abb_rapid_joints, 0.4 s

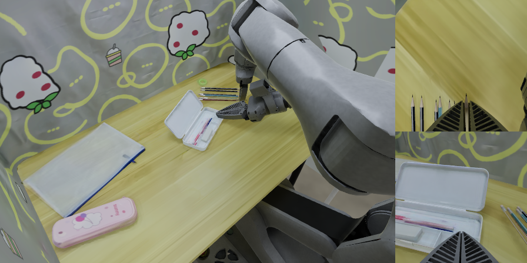R joints -86 -18 -11 -125 3 -40 24, 527 -30 24, 70 54 -46, 62 -79 1, 0. L joints -26 -14 127 -50 -39 11 -59, 534 -152 36, 6 -10 -99, -74 67 -11, 5. Camera 8 511 722, 53 -44 -73, -63 -77 1
T_ROB_R: MoveAbsJ [-85.8,-18.2,-10.8,-124.8,3.3,-40.5,23.7], vmax, fine, tool0;
T_ROB_R: g_MoveTo 0.0;
T_ROB_L: MoveAbsJ [-26.3,-14.4,126.5,-49.5,-38.7,10.9,-59.4], vmax, fine, tool0;
T_ROB_L: g_MoveTo 5.2;

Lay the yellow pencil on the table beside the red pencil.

T_ROB_R: MoveAbsJ [-85.8,-18.3,-10.8,-124.7,3.3,-40.7,23.9], vmax, fine, tool0;
T_ROB_L: MoveAbsJ [-23.3,-14.3,125.3,-47.9,-35.7,10.8,-59.4], vmax, fine, tool0;
T_ROB_L: g_MoveTo 2.8;
